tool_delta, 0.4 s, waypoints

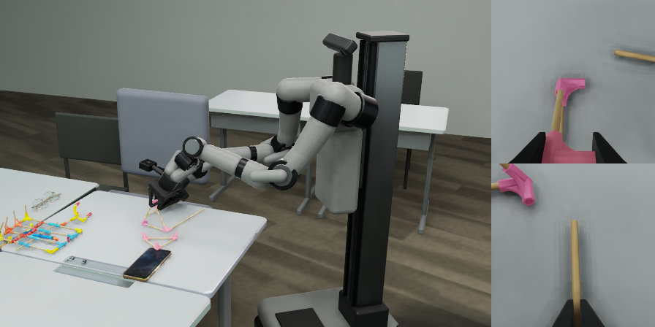R -294 813 1789, -55 57 -61, -75 0 66, 3. L -293 744 1669, -51 81 28, 51 2 86, 24. Base. Camera 832, 0 34 94, 100 0 0

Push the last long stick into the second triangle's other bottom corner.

R495485494510500493497 L501503499500500500476 B500500500
